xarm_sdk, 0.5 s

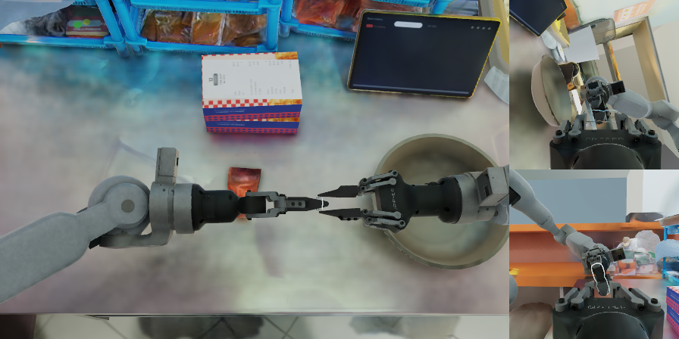R 360 -121 179, -3 100 0, 100 3 -1, 24. L 359 -108 182, 3 -100 0, -26 -1 96, 46. Camera 157 -1 872, 35 -2 -94, -1 -100 2
right.set_servo_cartesian([360.2, -121.0, 179.0, -96.9, -89.4, 8.5])
right.set_gripper_position(198)
left.set_servo_cartesian([359.2, -108.1, 182.4, 90.1, -15.3, 1.7])
left.set_gripper_position(382)

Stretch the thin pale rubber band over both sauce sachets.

right.set_servo_cartesian([360.1, -120.9, 179.1, -98.4, -89.5, 10.1])
right.set_gripper_position(382)
left.set_servo_cartesian([359.2, -108.1, 182.4, 90.2, -15.3, 1.7])
left.set_gripper_position(389)
